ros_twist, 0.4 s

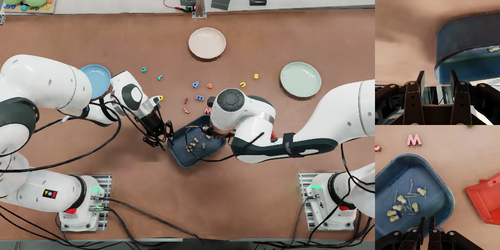R 210 -49 142, 2 0 -100, -17 -98 0, 11. L 187 158 86, -59 -46 -67, 50 -86 14, 40. Camera -50 57 1034, 33 1 -94, -1 -100 -2

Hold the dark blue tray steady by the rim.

right_twist: {linear: {x: 0.009, y: 0.020, z: -0.074}, angular: {x: 0.00, y: 0.01, z: 0.00}}
right_gripper: {position: 0.011}
left_twist: {linear: {x: -0.024, y: -0.018, z: -0.025}, angular: {x: 0.00, y: 0.00, z: 0.00}}
left_gripper: {position: 0.040}
